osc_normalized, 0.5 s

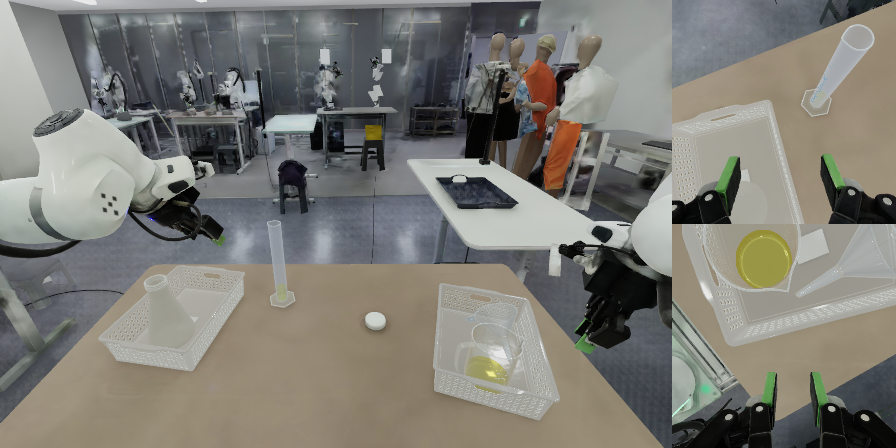R 333 -470 160, 12 13 -98, 84 -54 3, 29. L 541 262 250, 53 -23 -82, -39 -92 0, 69. Camera -74 -36 591, 90 1 -45, 1 -100 -1

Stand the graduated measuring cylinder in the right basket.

[0.004, -0.374, -0.022, 0.000, 0.000, 0.000, 0.32, 0.119, -0.363, 0.024, -0.068, -0.179, -0.009, -0.63]
